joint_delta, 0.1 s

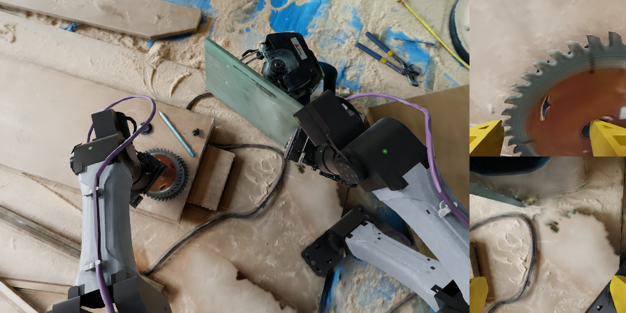R joints -1 60 63 -81 10 58, 178 -240 180, 21 -18 -96, -86 -51 -9, 87. L joints -19 119 97 -66 -1 -37, 382 79 80, 3 1 -100, 30 -95 0, 57. Camera 149 -9 770, 22 -16 -96, -61 -79 -1

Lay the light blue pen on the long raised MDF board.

R430440452507522486501 L495503485508513490495
